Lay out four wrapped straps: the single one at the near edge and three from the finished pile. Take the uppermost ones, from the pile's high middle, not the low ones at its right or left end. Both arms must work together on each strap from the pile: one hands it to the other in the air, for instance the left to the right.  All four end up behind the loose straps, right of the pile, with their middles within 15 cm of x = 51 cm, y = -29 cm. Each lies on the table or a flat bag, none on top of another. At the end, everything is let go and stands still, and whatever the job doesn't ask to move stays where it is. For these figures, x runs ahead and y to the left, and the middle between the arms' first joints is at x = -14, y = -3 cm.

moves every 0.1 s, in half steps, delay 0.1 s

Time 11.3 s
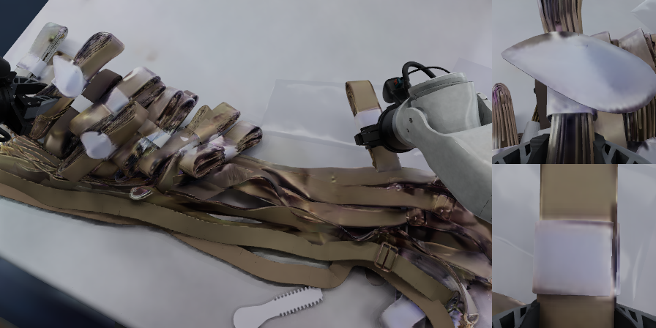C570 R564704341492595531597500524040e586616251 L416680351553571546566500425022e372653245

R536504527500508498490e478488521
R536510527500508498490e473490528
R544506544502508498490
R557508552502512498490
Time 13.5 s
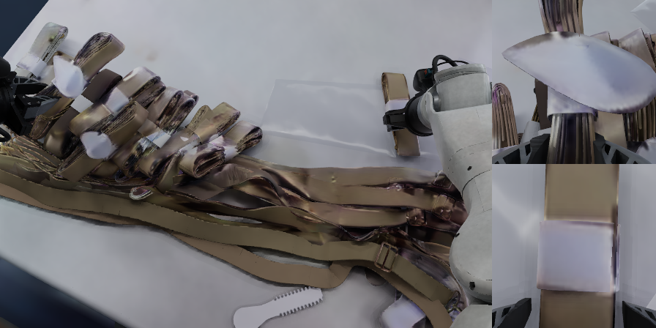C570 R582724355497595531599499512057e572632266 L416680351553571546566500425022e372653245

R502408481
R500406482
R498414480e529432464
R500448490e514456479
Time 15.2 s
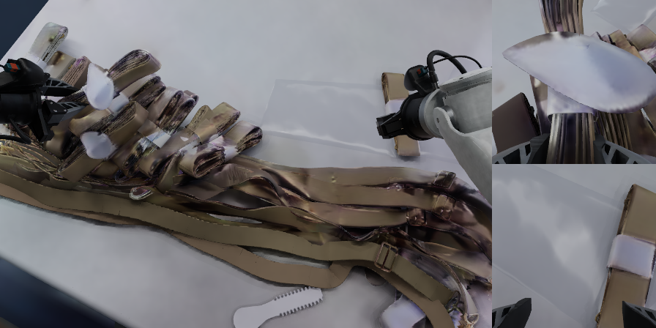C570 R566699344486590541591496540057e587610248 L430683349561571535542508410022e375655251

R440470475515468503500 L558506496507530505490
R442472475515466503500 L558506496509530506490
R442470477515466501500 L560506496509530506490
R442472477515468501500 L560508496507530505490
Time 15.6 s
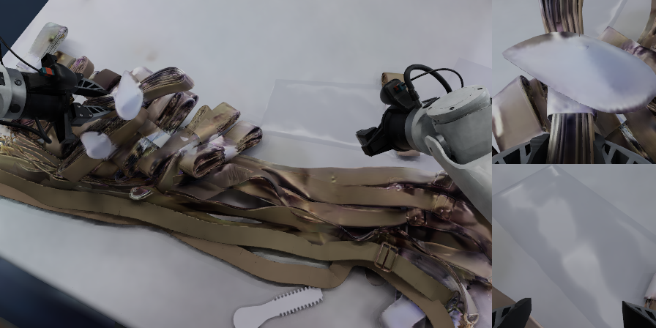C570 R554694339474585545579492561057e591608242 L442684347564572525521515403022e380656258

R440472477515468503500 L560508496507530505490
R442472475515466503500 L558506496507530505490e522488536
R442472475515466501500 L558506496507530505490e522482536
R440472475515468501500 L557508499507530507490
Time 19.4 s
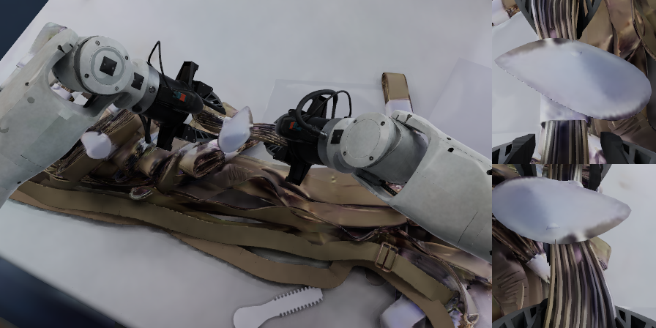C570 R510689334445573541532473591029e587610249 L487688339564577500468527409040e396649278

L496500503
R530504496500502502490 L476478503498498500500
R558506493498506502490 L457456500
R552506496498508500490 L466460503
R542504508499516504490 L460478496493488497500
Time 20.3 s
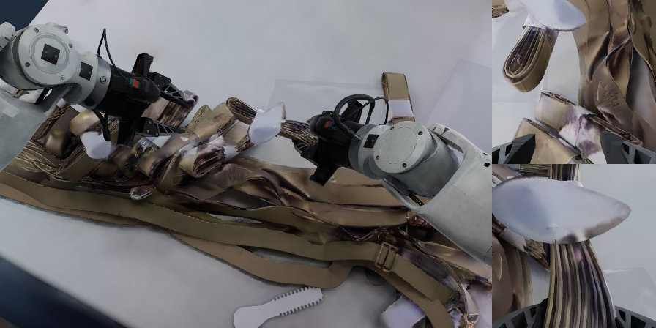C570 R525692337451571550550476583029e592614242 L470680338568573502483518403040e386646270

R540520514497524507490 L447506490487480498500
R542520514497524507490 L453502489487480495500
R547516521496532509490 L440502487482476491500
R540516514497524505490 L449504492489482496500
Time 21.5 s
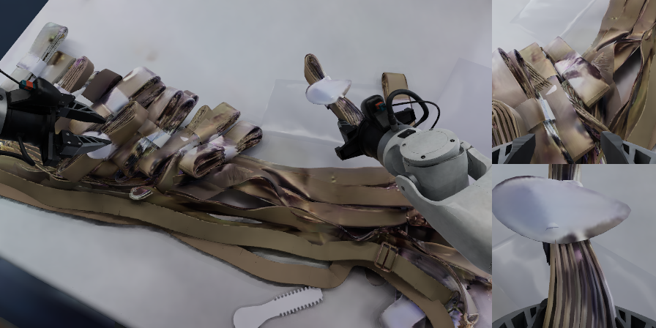C570 R549699348475568568590490543029e595623240 L438681332573567512529485406040e369638248

R537522511495524507490 L449506492487480496500
R537526511497524505490 L449506492487480495500
R547526519497530507490 L440502487484476491500
R536522515497522505490 L445504491487480496500
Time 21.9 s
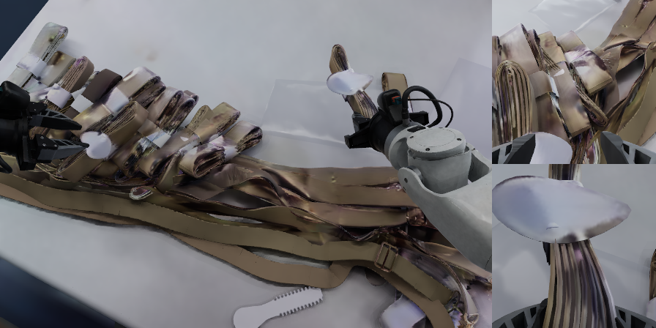C570 R556703351484569571596495527029e595626241 L428681330574565517541475412040e366635242

R523540512496514503490 L453516491487484498500
R522558516499514504490 L449524490487482496500
R525570511496516503490 L443530489487482496500
R515552503496510501490 L462520491491488498500
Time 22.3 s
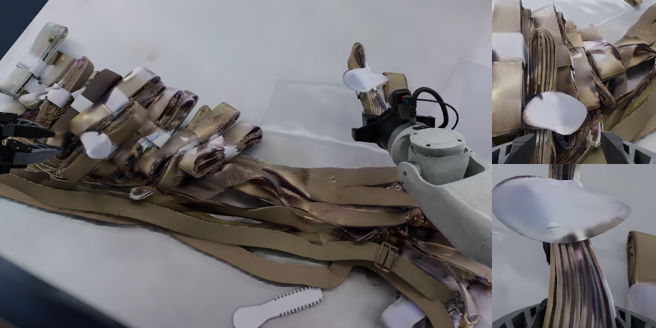C570 R563711355491569572599499514029e593630244 L417684328574564521551467421040e365631238

R502542502 L476526495496494499500
R500540502 L483532497
R500540500 L483536497
R500534500e495526505 L487528496498498498500
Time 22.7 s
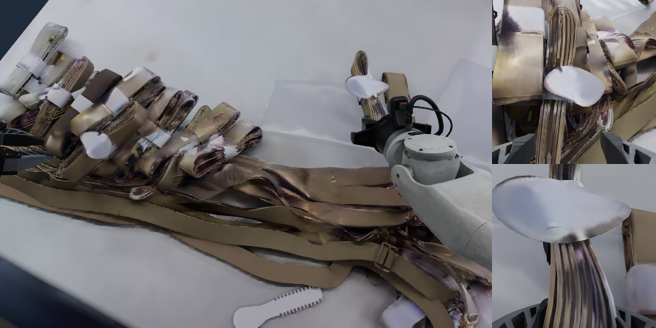C570 R564719356492570571599499511029e591634247 L411689328573564522554464424040e364630236

R498528500e496524503 L491522496
R499528496 L493518497
R499522496 L496516499
R500516500 L495514497
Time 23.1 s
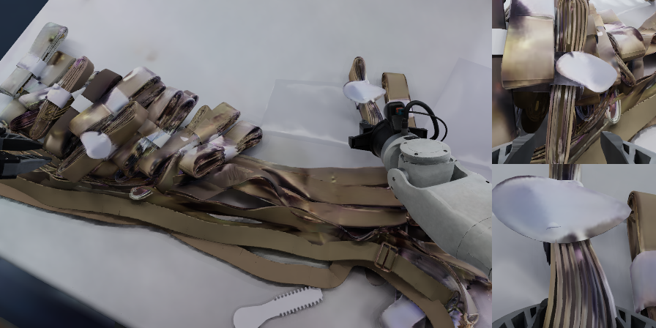C570 R564723356493570571599499511029e590637247 L410693327573564523555464425040e365631237

R500516500498500500490 L495514497
R500516500 L495514497498500500500
R498514500 L495512497
R498510498 L498508498
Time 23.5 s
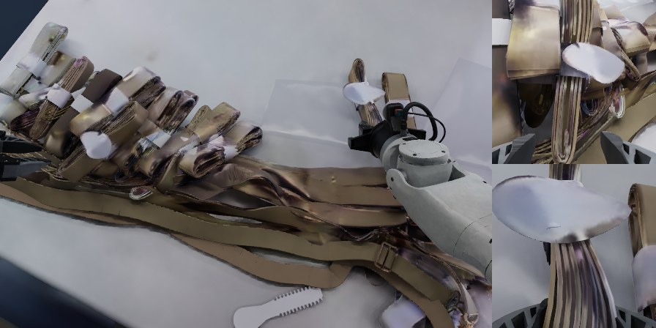C570 R564726356493570571599499511029e590638248 L409695327573564522555463425040e365631237

R500506498 L502504500
R500504498
hold
hold
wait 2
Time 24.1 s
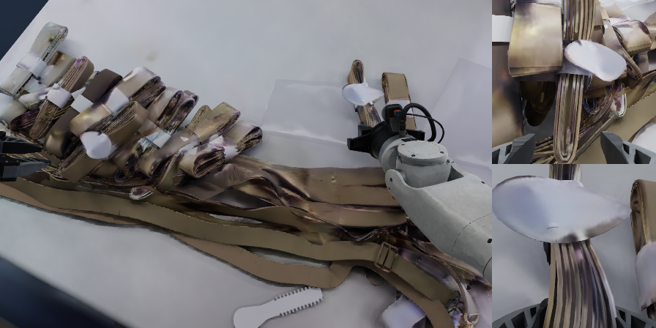C570 R564726356492570571599500511029e590638248 L408695327573564522555463425040e365632237

R500502500500500500517 L517516503498498498500
R500500500500500500517 L532532506
R500500500500500500514 L542540506497498496500
L544540507
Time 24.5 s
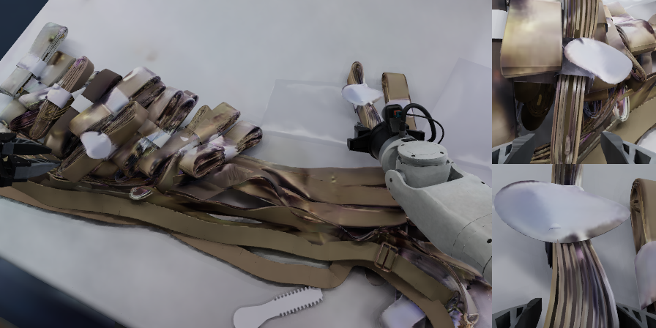C570 R564727356492570571599500511044e589638248 L413700328573564522556462426040e365634239

L538538507
L534534507
L526526507
L522522506
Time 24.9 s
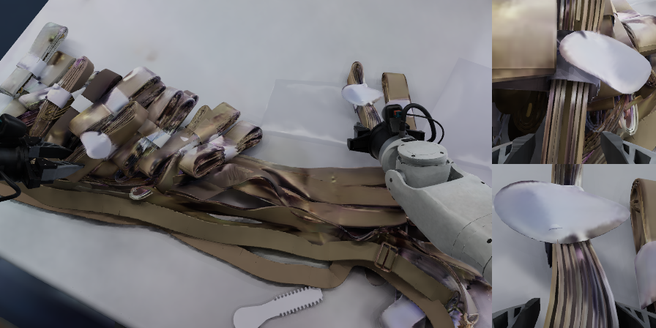C570 R564727356492570571599500511046e589638248 L420707330574564522556461427040e366638242

L511512504500498500460
L502504502500498500460
L498500502500498500474
L498500502500500500482
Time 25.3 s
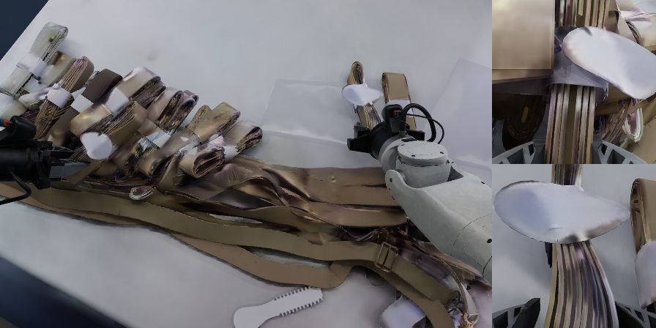C570 R564727356492570571599500511046e589638248 L422709330574563523556461427019e367639243

L500498500500500500483
L500498500500500500483
L500498500500500500484
R501480496 L498480502
R500458492 L500460502
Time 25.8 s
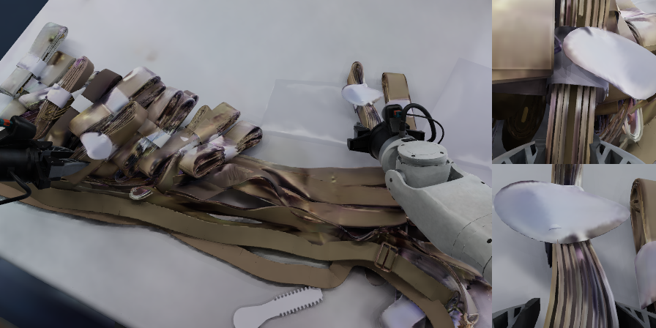C570 R564726355492571570599500512046e590637247 L422709330574564522556460427017e367638242

R504426487 L509428502
R503408483 L515408501
R502408481 L519406502
R500416482e526484456 L520412500
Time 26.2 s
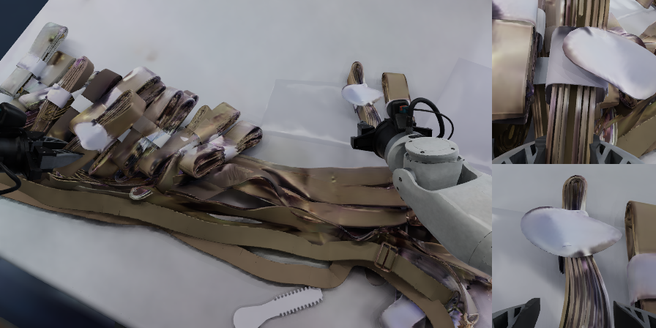C570 R563714352492571570599499512046e594633243 L424695330574564522556460428017e366635240

R500450490e515496471 L513448502
R503484495 L505480503
R503504495
hold
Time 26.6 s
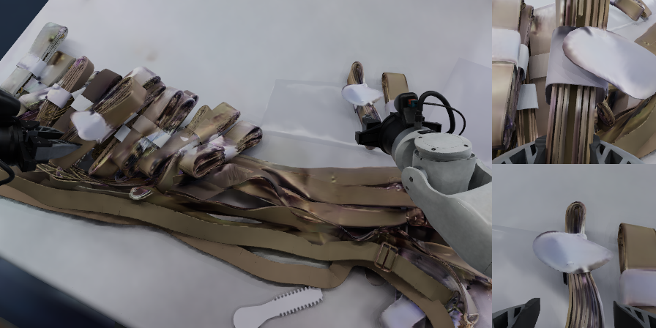C570 R563705350492570571599500511046e597631238 L426687330574564523556461427017e365633239

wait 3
R488492490501492496500 L513498505507508503490
R474482481503482493500 L529500511511516506490
R460470475504472491500 L548498517517526505490
R458464472506466489500 L553496520522530506490
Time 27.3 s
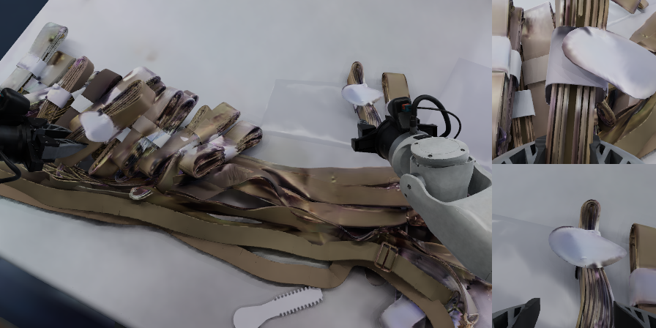C570 R559704347488570570598496520046e597630236 L429688331573565520551467421017e366635242

R455460470505464487505 L555496520522530508490
R458460472505466487505 L555496520522530508490
R456458472508466488505 L555496520522530506490
R456460472506466489500 L553498520520530508490
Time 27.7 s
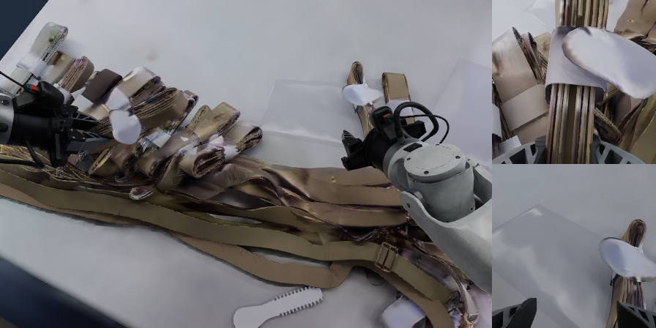C570 R550698340477570568588486545050e599627232 L440688335573567514533483407017e370641250

R456462472505466487500 L553498518520532508490
R456460474507464486500e505496487 L555498518522532508490
R456462472505464487500e504498487 L553500518522530508490
R457468470504466489500 L553500518520530508490
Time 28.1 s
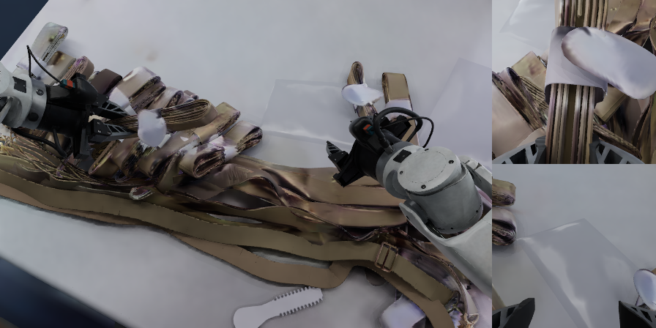C570 R539690333466570562570475567052e600625229 L452688339571570508509502400017e377644261

R455468468506466489506 L553500518520532508490
R454460473507466486506 L553498518520532508490
R451460471505464487505 L553498520520530508490
R451460471505464487500 L555500520520530508490
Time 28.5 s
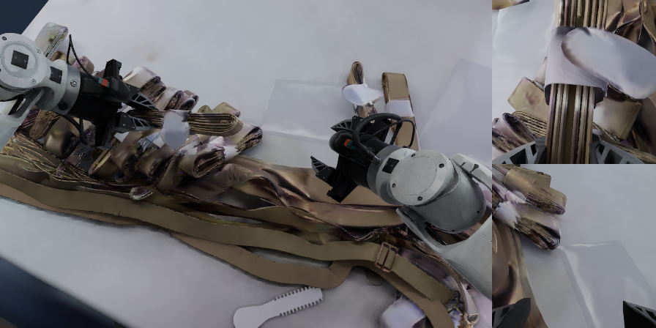C570 R531685327458572555551468580058e600623229 L461688342568574503489515402017e384646268

R444474485506470489500 L563500510518526507490
R438490498506474491500 L568500503513520505490
R443500499503478493500 L557500499511516504490
R457510509501490496500 L547500493507508503490
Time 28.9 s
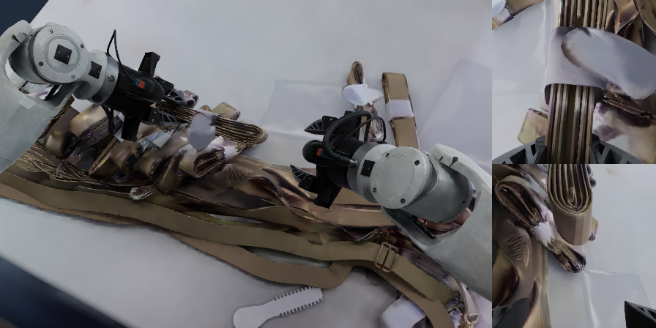C570 R519682324453574548530463588060e598621234 L475688344564577501470526408017e391646275

R467516517e486512533 L539500490
R473520516e487516529 L535500489
R478520511 L527500493
R482514510 L521500494
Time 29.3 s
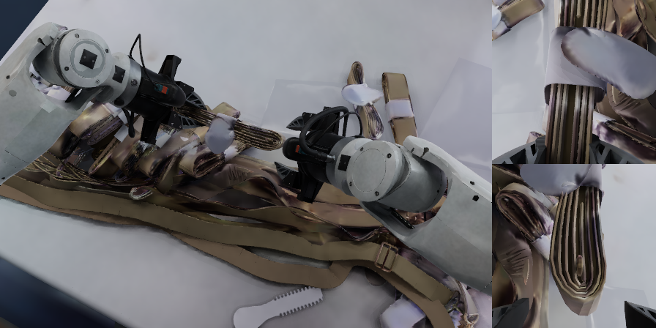C570 R515684327453574548529462588060e596621239 L481688342564577501470526408017e394647277

R485508509 L517500495
R487508507 L515500495
R489506506 L515500495
R489506506 L513502495e503490505
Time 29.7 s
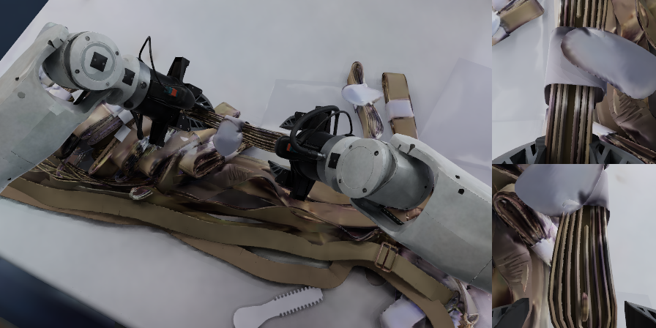C570 R512687328453575547528462588060e594622242 L484688341564577501470526408017e395647278

R489504508 L513502495e503488505
R489504506 L509500496
R493502505500498500460 L506500499
R496500503500498500460
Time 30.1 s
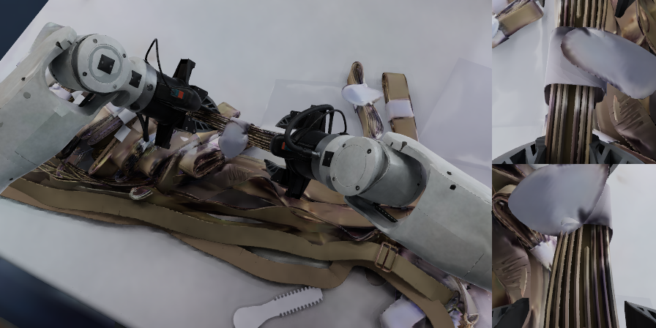C570 R511688329453575547528462588053e593622244 L486688340564577501470526408017e395646278

R498498500500500500460
R496498499500500502470
R496498499500500502472
R496498499500498500473
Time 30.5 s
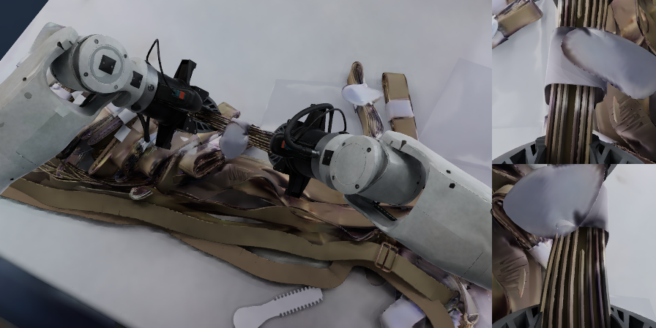C570 R511688330453574548529462588028e593623244 L486688340564577501469526408017e395646279

R498498498500498500473
hold
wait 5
L500500500500502500519
L500500500500502500519
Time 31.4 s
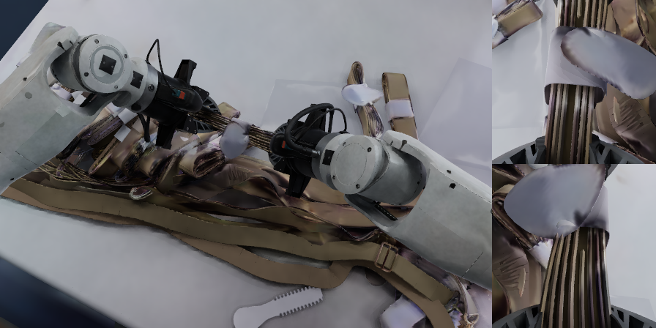C570 R511688330453574547528462588028e593622244 L486688340564577501469526409018e395646279

L500500500500500500515
R503500504
R503500504
R503500504
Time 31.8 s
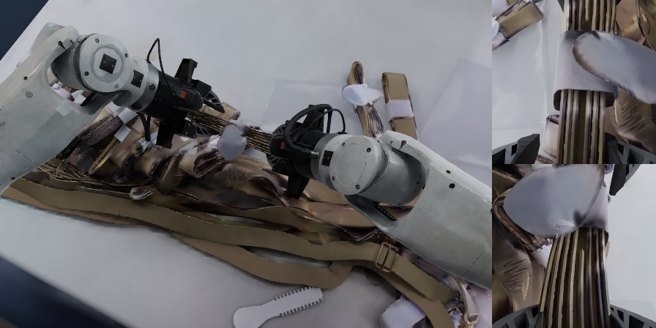C570 R510688329452574547528462588028e593623244 L487688340564577501469527409035e395645279

R503500504
R531502494500504502490 L481482498
R558504486498508502490 L463462497
R563512500497520505490 L445458503495490497500
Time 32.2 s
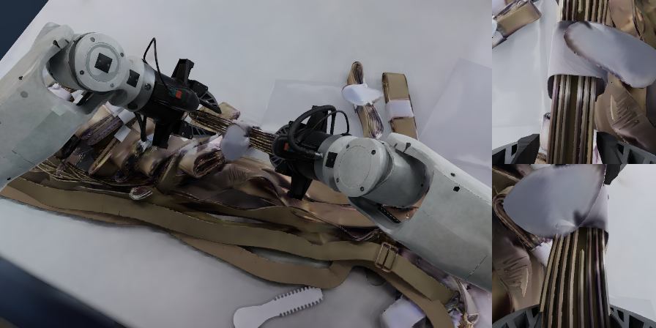C570 R515688328453574547530463588028e594623241 L483685340563577500469526408035e393645277

R546512517496528509490 L437466502493482493500
R525514513495520507490 L451482502493486495500
R526518517495524507490 L453494499491482494506
R531520524494532509490 L442500497488474490506
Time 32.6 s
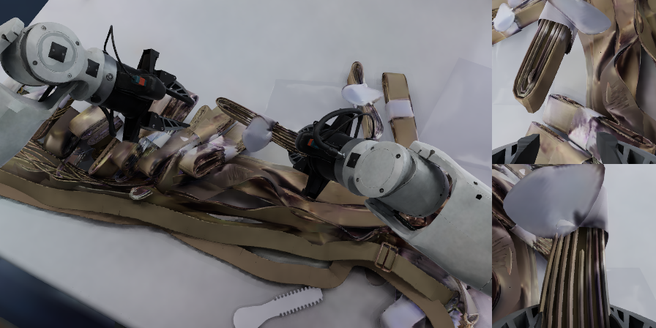C570 R521690331457573554547467582028e597625238 L473680340567574503481521404037e386643272

R536524525492534512490 L431504500486470491506
R534524526494534511490e500532500 L434504497486472493500
R534524526494534509490e498534502 L434502499486472493505
R531532520490534512490 L434502499486472491500
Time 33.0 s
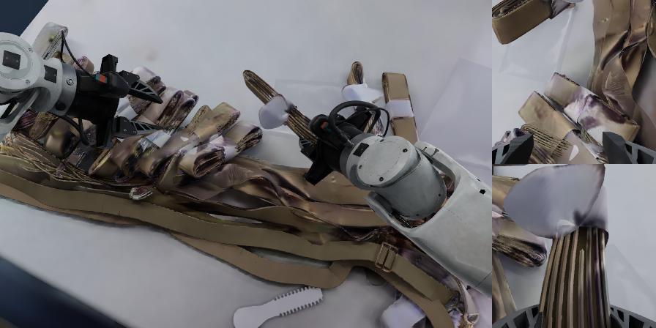C570 R528692338466571561568474568028e596630238 L459680340570570511503512401044e378642263

R531530522490534512490 L434504499486472491505
R529526525492534512490 L434504499486472491500
R529524525494534511490 L434502499486470491505
R527524523494532511490 L433504499486470491500
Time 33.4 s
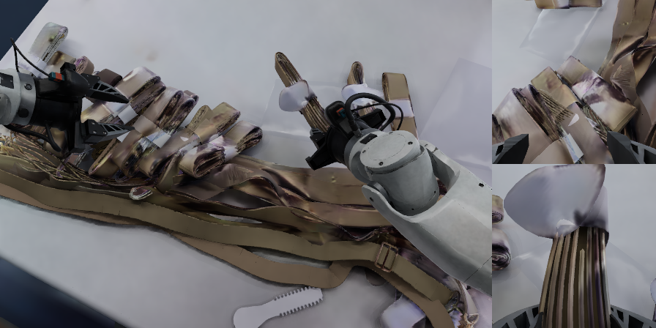C570 R534696342475572565584483552027e595633240 L447680340572567518522502402049e373640255

R527524525492532512490 L433504499486472493505
R530524527492534512490 L433504499486472493500
R530530527494534509490 L433502499486470491505
R528536527494534509490 L431504500486470491500
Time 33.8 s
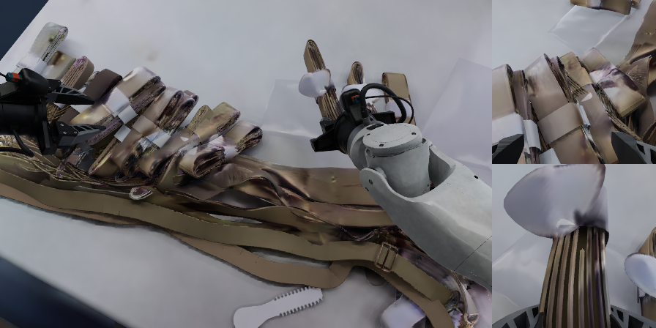C570 R542701349486573567596493527027e593638243 L432680340572563528544489411055e368636246

R518554521494524509490 L437508500488476492505
R513568516495516507490e482542514 L445510501489480494500
R512572510495512505490e484544509 L453510499491482496500
R505554503496508503490 L469508498493488497500
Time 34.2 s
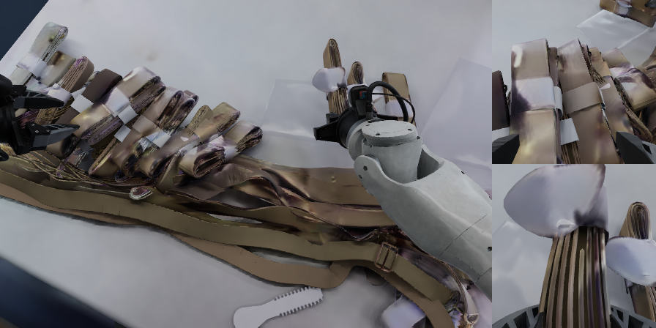C570 R545711353492574566599499513027e590643246 L421681340571562534556480420060e366633241

R500542500 L475516499496492499500
R500536502 L478522502498494498500
R502538500 L478524502
R500534498 L484520499498496498500
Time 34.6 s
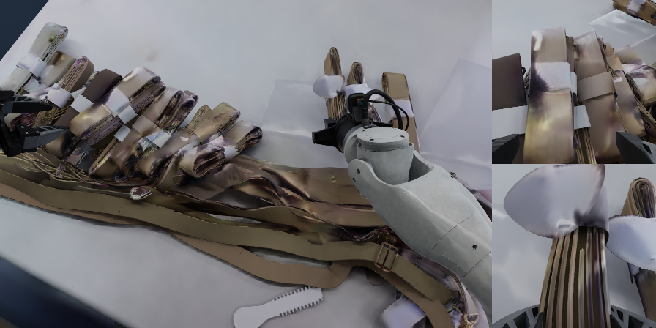C570 R546717354493575566599500511027e588646247 L417684340570562536559478422060e365632239

R500526500 L487516498
R500522500 L488512500
R502518500 L490510500498498500500
R502518498 L492510500
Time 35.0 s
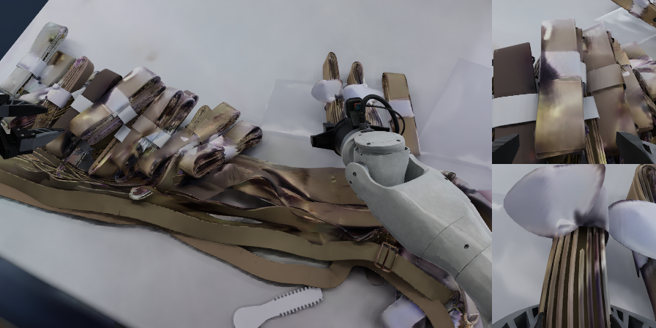C570 R545721354493575566599500511027e587648248 L414686340570562536560477424060e365633239

R502518500 L492510500
R500518500 L494510501498498498500
R500514500 L496510501
R500508498 L498506498
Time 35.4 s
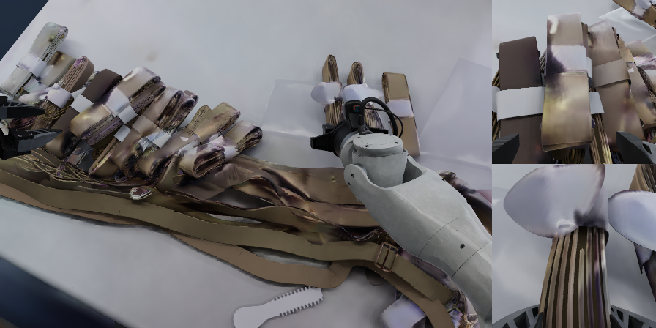C570 R545724354493575566599500511027e587649248 L413688341569562537561476425060e365633239

R502504498
R502504498
R502504498
R502504498
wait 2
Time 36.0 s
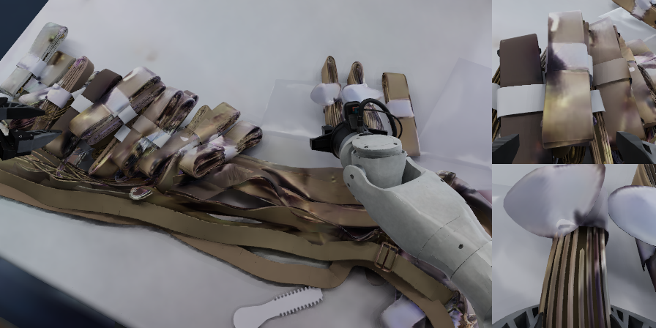C570 R545725354493575566599500511027e587649248 L413688340569562537561476425060e365633240

R502500500500502500520 L516514507
R500500500500502500520 L529528515502498500500
R500500500500500500516 L540538518
L542540516
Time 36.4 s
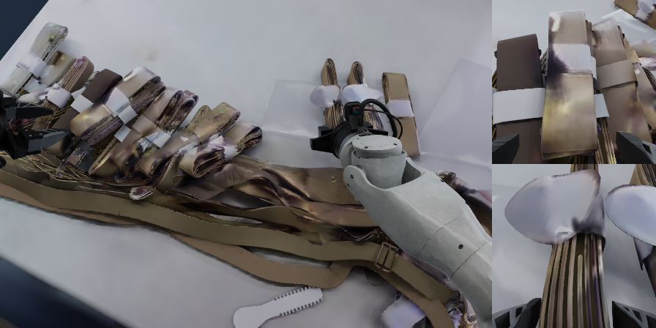C570 R546725354493575566599500511045e587649248 L416692342569562538562476425060e366635241

L538536515
L529532515500498500500
L523526514
L520522510
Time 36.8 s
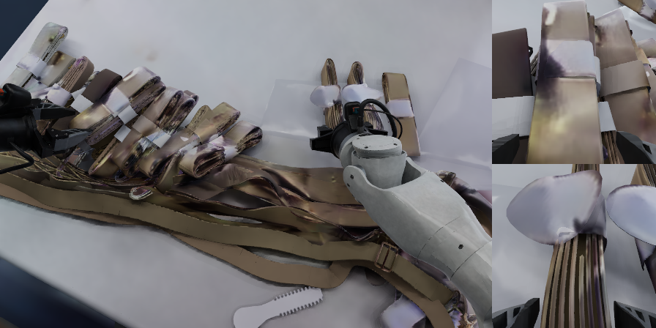C570 R546725354493575566599500511046e587649248 L423699345569562538563476426060e368639245

L509512506500500500460
L503506504500500500460
L500502502500500502460
L500500502500500502460
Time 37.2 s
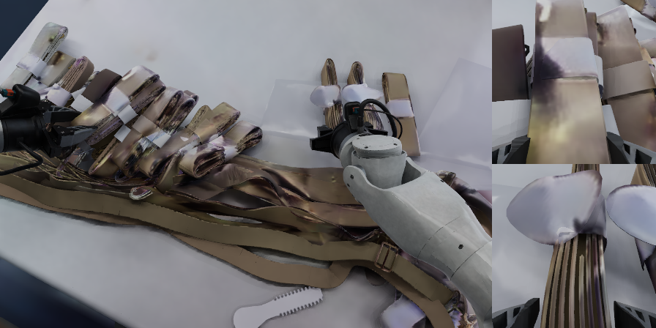C570 R546725354493575566599500511046e587649248 L425701346569561538563476426041e369641246

L500500500500500500461
L500500500500500500461
hold
R499480496 L500486500
R500458492 L500474500
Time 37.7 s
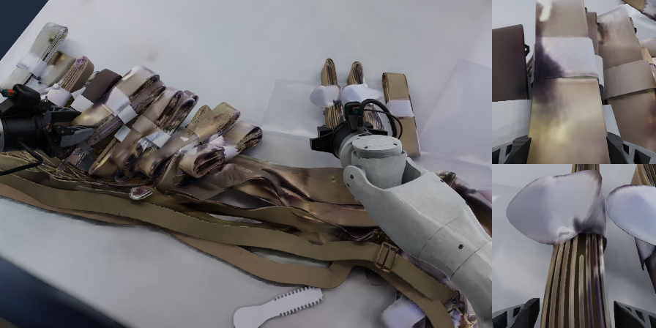C570 R546724353493575565599499511046e587648248 L425701346569562538563476426040e368640246

R500426488 L504452501
R500410482 L509436502
R498412482 L513430502
R496420480 L516432501
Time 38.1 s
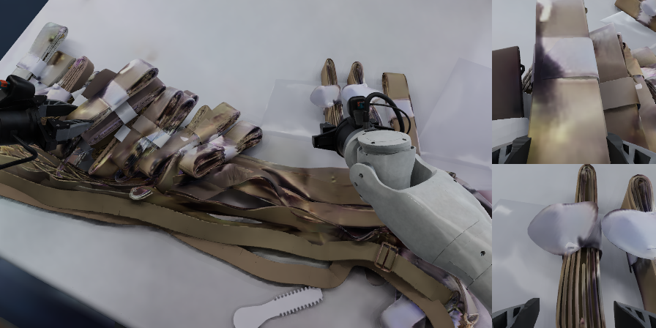C570 R545710349493575565599500511046e591645244 L426691346569562538563476426040e368638245

R498452488e509496486 L511458502
R500480500e503506493 L503482504
R500504498 L498496502
R500504498 L498496502
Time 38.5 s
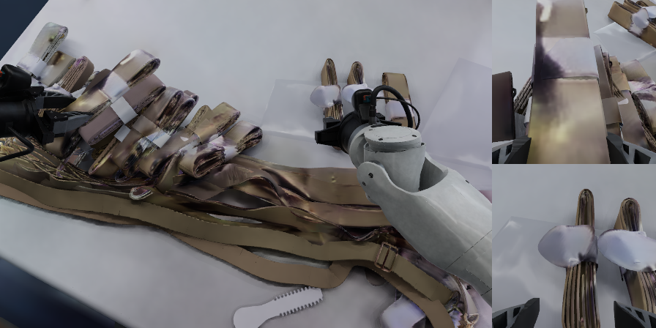C570 R545704348493575566599500511046e593643242 L428686346569562538563476426040e367637245

hold
hold
R493492493502490500500 L515498501506508501490
R485484487504478497500 L529500500511518502490
R484474481505470495507 L545500499513528504490
